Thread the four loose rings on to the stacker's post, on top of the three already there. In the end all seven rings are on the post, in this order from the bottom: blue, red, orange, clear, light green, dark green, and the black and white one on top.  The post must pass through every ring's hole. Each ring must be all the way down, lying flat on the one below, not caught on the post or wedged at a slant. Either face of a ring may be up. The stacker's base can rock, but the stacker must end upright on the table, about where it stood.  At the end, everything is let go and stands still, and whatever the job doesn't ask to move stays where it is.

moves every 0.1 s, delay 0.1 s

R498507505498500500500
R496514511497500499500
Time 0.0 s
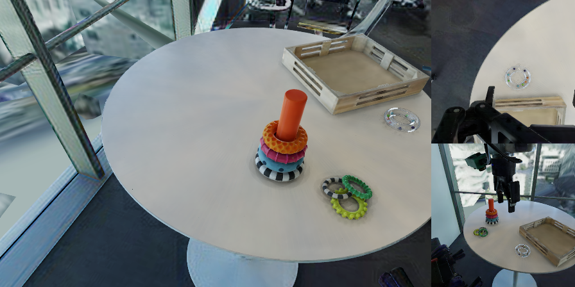C546 R630554363499600506403500476088e649452246

R493525520494500499500
R490532529493500498500
R488533534492500498500
R487536539492500498500
R486537541492500498500
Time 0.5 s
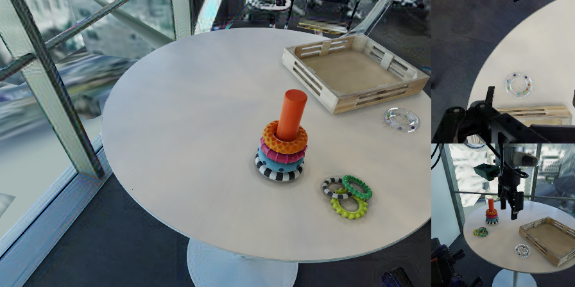C546 R628563366501600498403501476088e645452257

R486537542491500499500
R486537542491499499500
R486537541491499499500
R486536539490499498500
R486537537490499498500
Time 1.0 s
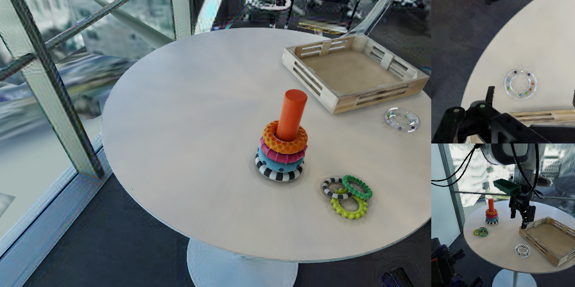C546 R624579379504599488403501477088e637459280

R486537536490499498500
R486537536490499499500
R487539534490499499500
R488541533489499499500
R489541531489499499500
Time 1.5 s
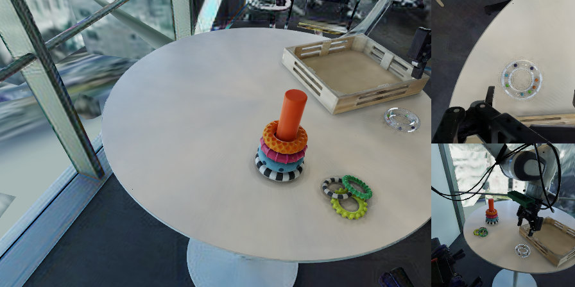C546 R621592388507597479403501476088e631469297

R492544526488499499500
R494546521488499499500
R496543516488500499500
R496538512490500500500
R497534509492500500500
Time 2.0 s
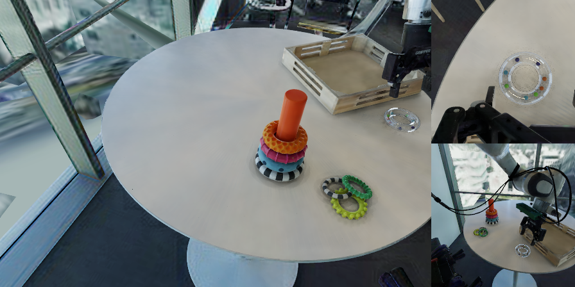C546 R619609392511593466403502476088e627484312

R497527506495500501500
R497523503497500502500
R498518500
R498515500
R498512502
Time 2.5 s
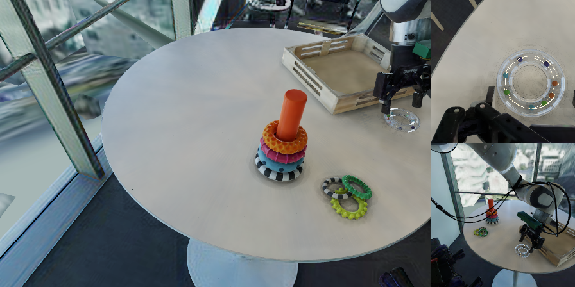C546 R620620391512591460403502476088e625493318

R498510501
R499508500
R499507498
R499506496
R499506494
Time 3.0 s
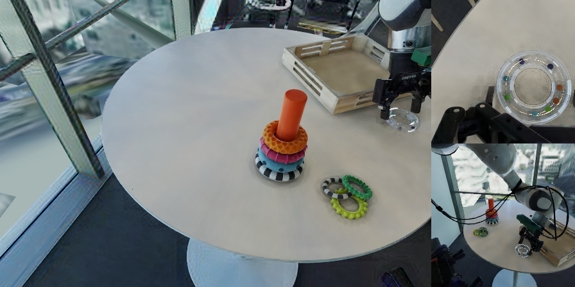C546 R620624390512591460403502476088e625494318

R499505494
R499502495
R498499498
R498497499
R497496500
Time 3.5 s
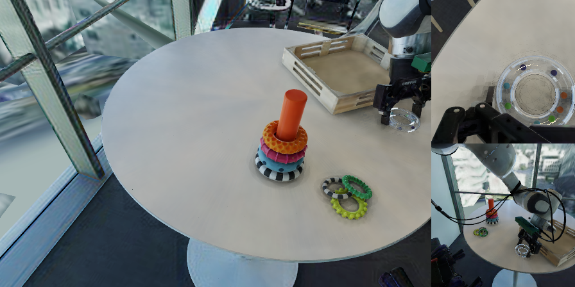C546 R621626388512591460403502476088e625494318

R497496500
R498496500
R499496499
R500497499
hold
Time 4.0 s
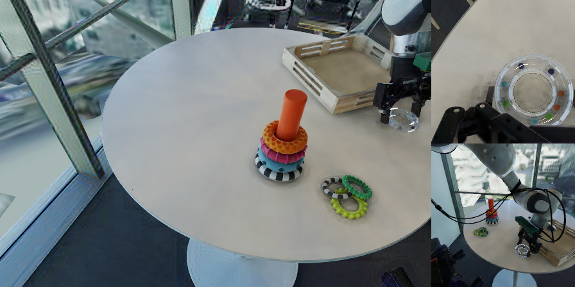C546 R620625389510591461403500476088e626493318

hold
hold
hold
hold
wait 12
R500501501500500499460
